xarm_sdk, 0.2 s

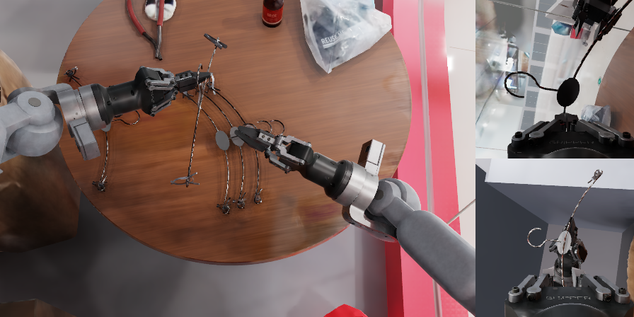R 495 39 229, 22 94 28, 16 24 -96, 25. L 583 118 244, 50 -86 -12, -21 1 -98, 2. Camera 100 -13 1036, 39 6 -92, 15 -99 0
right.set_servo_cartesian([495.1, 38.8, 228.6, -73.9, -5.8, -14.7])
right.set_gripper_position(207)
left.set_servo_cartesian([582.6, 117.6, 243.9, -96.8, -10.2, -148.3])
left.set_gripper_position(21)

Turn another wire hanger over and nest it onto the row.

right.set_servo_cartesian([500.8, -14.5, 217.3, -78.1, -7.8, -15.9])
right.set_gripper_position(213)
left.set_servo_cartesian([576.4, 124.5, 234.7, -101.6, -8.7, -146.5])
left.set_gripper_position(0)
